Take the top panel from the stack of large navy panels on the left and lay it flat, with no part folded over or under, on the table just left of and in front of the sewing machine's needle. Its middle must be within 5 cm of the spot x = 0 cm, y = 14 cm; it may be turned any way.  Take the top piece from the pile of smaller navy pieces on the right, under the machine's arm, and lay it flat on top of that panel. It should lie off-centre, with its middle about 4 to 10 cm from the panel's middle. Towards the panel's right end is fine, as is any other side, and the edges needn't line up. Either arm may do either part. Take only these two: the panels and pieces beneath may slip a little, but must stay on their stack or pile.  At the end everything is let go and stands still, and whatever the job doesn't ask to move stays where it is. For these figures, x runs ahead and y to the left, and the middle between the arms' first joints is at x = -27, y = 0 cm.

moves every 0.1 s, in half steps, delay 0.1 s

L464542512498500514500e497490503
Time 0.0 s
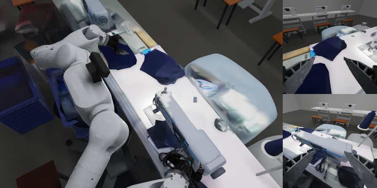C559 R551710304550559564579501438082e443680250 L476743489580559511512502401083e366698431

L372632535493498545500e492472512
L287688544488498571500e487456518
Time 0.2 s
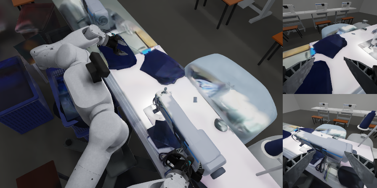C559 R551710304550559564579501438082e443680250 L465754492571570510511503401083e366695432

L302650529487496562500e491462516
L405562512494498528500e496480509
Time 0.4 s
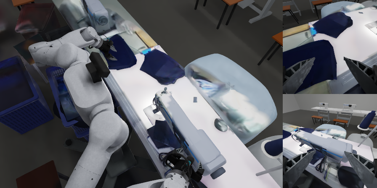C559 R551710304550559564579501438082e443680250 L443771496552585507513501401083e365692433

L478514501498500505500
hold
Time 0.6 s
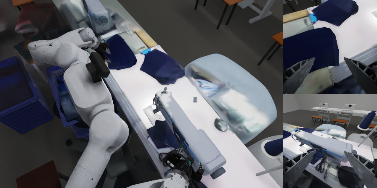C559 R551710304550559564579501438082e443680250 L441773496550586507512500401083e364691434

hold
hold
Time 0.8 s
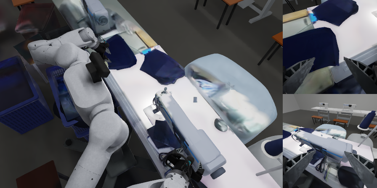C559 R551710304550559564579501438082e443680250 L440773496550587506513500401083e364691434

hold
L522520495500496500483
L542542490500494500483
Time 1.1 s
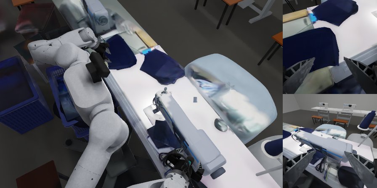C559 R551710304550559564579501438082e443680250 L442775496549587508514500401076e365692435

L538532489498496499490
L536532492500496500481
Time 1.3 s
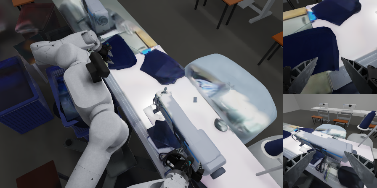C559 R551710304550559564579501438082e443680250 L446779494549587507515500401066e367694435

L545542494500494500482
L537532490498496499490
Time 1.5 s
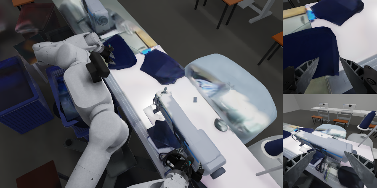C559 R551710304550559564579501438082e443680250 L450783494549587509518500402050e369696436

L521524496500498500495
L513526499
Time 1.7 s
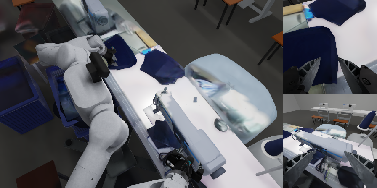C559 R551710304550559564579501438082e443680250 L452785493549587509518500402048e370698437

L508528497
L504524500
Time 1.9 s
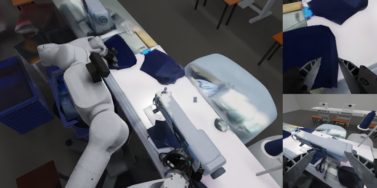C559 R551710304550559564579501438082e443680250 L453788493549587509519500402046e372700438

L501514503500498500460
L499506502500498500460
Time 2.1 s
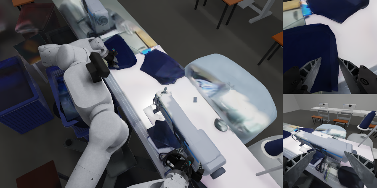C559 R551710304550559564579501438082e443680250 L453790493549587509519500402039e372700438

L500500500501498498469
L500500500500500500488
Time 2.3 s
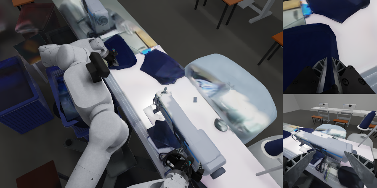C559 R551710304550559564579501438082e443680250 L453790493549587510520500402009e372701437

L500500500500500500492
L501500503500500500492
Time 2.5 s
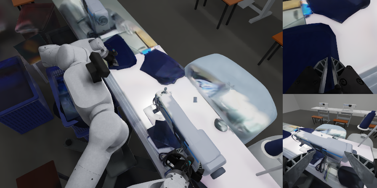C559 R551710304550559564579501438082e443680250 L453790493549587509519500402009e372701437

L500500500500500500492
L503482493
L508464486
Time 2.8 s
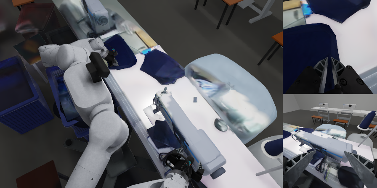C559 R551710304550559564579501438082e443680250 L453790493549587509519500402009e372701437

L511456485
L509458484
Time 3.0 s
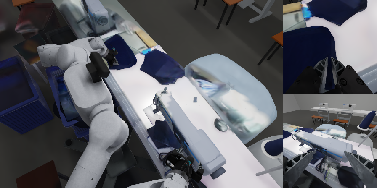C559 R551710304550559564579501438082e443680250 L454785491549587509519500402009e370699436

L504476491
L502492496
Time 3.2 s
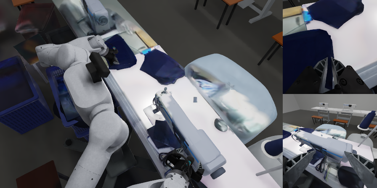C559 R551710304550559564579501438082e443680250 L455782490549587509519500402009e370699436

hold
hold
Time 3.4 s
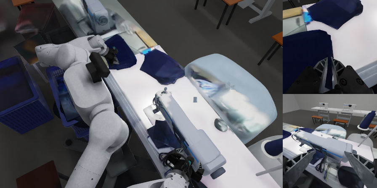C559 R551710304550559564579501438082e443680250 L455781490549587509519500402009e369698436

hold
hold
L511502472
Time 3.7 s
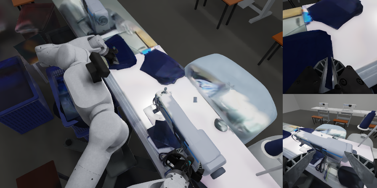C559 R551710304550559564579501438082e443680250 L455781490549587509519500402009e369698435

L523502444500500504492
L530504428
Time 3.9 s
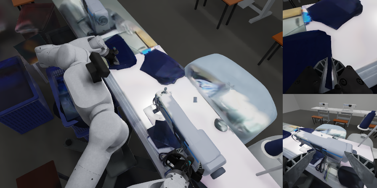C559 R551710304550559564579501438082e443680250 L457782485547588510520500402009e369699434

L521500454499502502492
L519502454497500503492
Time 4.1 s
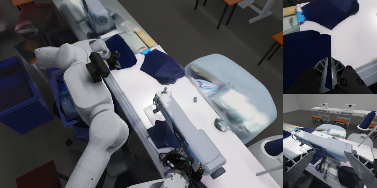C559 R551710304550559564579501438082e443680250 L459782479547588509519500402009e369701432

L525502443
L535502428499502502492
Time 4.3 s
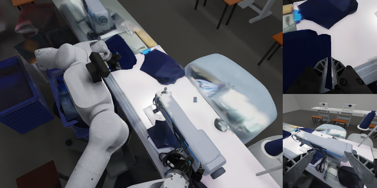C559 R551710304550559564579501438082e443680250 L461782474545589509520500402009e369702430

L522502455e503504499
L524500456499500502492e504502502
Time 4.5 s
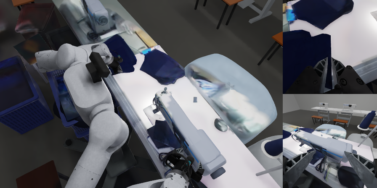C559 R551710304550559564579501438082e443680250 L464783469545589509520500402009e369703429

L523502444499500506492
L533502427
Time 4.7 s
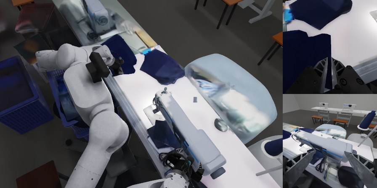C559 R551710304550559564579501438082e443680250 L465783466543590510521501402009e369704429

L524500456
L522500455497502501492
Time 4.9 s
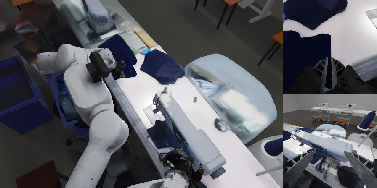C559 R551710304550559564579501438082e443680250 L468783458542590508520500402009e370707427

L525502443500500504492e513518499
L535500428498500504492e518524495
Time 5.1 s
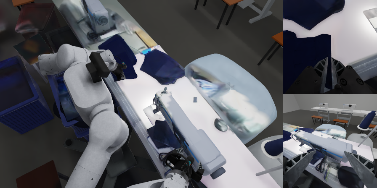C559 R551710304550559564579501438082e443680250 L470784454540591509521500402009e371708426

L523500453
L525498454
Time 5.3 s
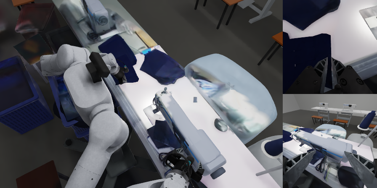C559 R551710304550559564579501438082e443680250 L472784449539592508521500402009e372710426

L527502444499500502492
L530502428498502505492e528500545
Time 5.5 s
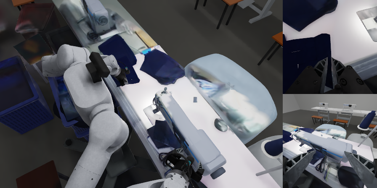C559 R551710304550559564579501438082e443680250 L474784444539592509522500402009e374711427

L522500457e522494543
L523500458
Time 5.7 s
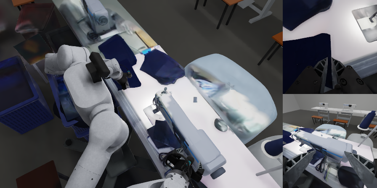C559 R551710304550559564579501438082e443680250 L477784437537593507521499402009e377711431

L526502446501502503492
L533500427497502503492e542528514
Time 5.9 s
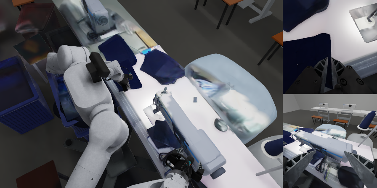C559 R551710304550559564579501438082e443680250 L479785432535593508522500402009e379713432

L524498456e531510525
L523498458501502503492
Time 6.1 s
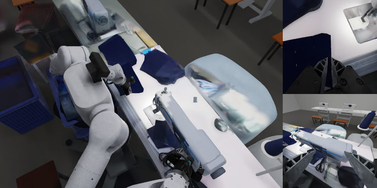C559 R551710304550559564579501438082e443680250 L481785426535593506521499402009e383716433

L525502445
L536502426497500503492
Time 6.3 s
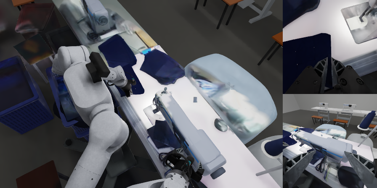C559 R551710304550559564579501438082e443680250 L482785424533594508521501402009e385718433

L521502453e536518508
L524500456e537520501
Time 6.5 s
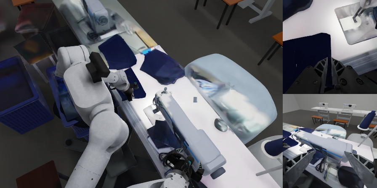C559 R551710304550559564579501438082e443680250 L486785415532595506521499402009e390722431

L525502450501502503492
L532502429496502505492
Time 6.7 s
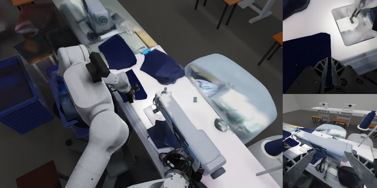C559 R551710304550559564579501438082e443680250 L488785411531595507521501402009e394725429

L523500453
L524508456e541516501
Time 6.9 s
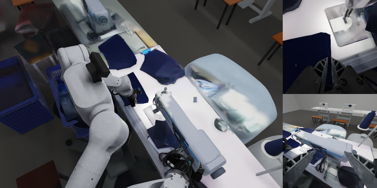C559 R551710304550559564579501438082e443680250 L490785405530595506521499402009e397728426

L526518446501500503492e553518500
L520512461
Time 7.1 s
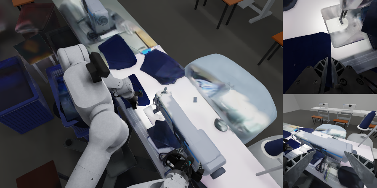C559 R551710304550559564579501438082e443680250 L492787402529595506521500402009e400729426

L518514471
L519522473e534504511
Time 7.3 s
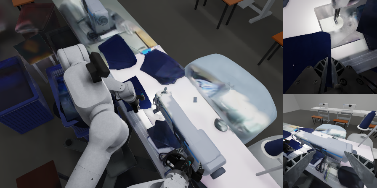C559 R551710304550559564579501438082e443680250 L494788398529596506521500402009e404731425

L518526464e541504516
L518524475
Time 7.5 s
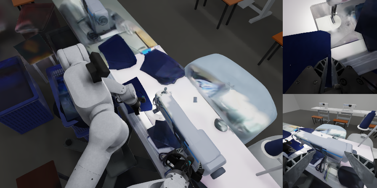C559 R551710304550559564579501438082e443680250 L495790395528596506521499402009e407731425

L513518482
L506508492500500500522
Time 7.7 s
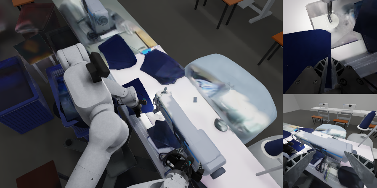C559 R551710304550559564579501438082e443680250 L497793392528596506521500402009e410732425

L503502499500498500522e511496514
L502500501500498500516e510496516
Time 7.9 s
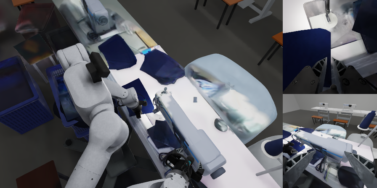C559 R551710304550559564579501438082e443680250 L497793391528596505522499402027e411732426

L502500505
hold
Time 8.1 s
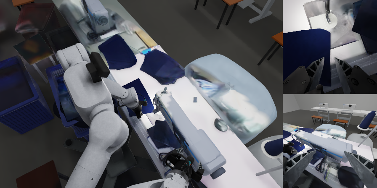C559 R551710304550559564579501438082e443680250 L498793391528596506521499402029e412731427

hold
hold
L499478497500500500511
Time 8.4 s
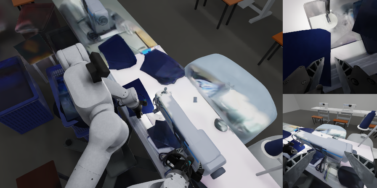C559 R551710304550559564579501438082e443680250 L497793392528596506521500402029e412731427

L501452492500500500511
L505462489499502497506
